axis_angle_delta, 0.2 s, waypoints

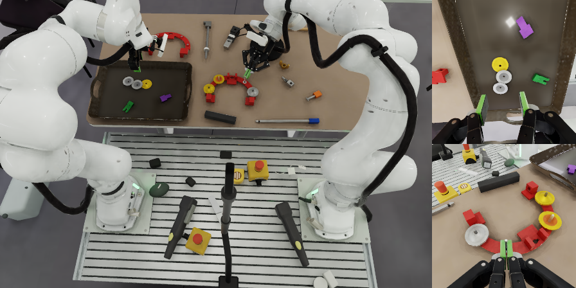R 455 -78 44, -68 45 -57, 55 83 0, 5. L 415 337 151, 0 8 -100, -100 0 0, 53. Camera -313 9 1073, 41 2 -91, 4 -100 -1

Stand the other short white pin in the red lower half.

right position: 0.1 0.0 -0.5; rotation: 0.17 -0.21 0.96 0.1; gripper: 0.0
left position: 0.0 0.0 0.0; gripper: 5.3
